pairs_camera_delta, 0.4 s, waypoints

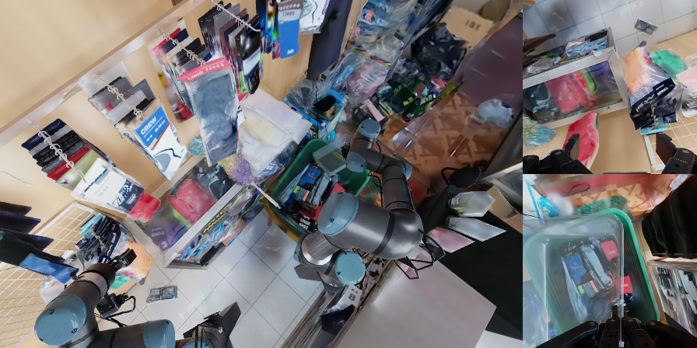R 411 -49 1253, 4 39 92, 53 77 -35, 4. L -440 255 789, -21 -7 97, -88 44 -16, 88. Camera 1252, 0 -35 -94

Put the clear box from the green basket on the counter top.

R: position x=-162 y=+32 z=-83 rotation rx=+3.6 ry=-5.0 rz=-8.9 grip=-4
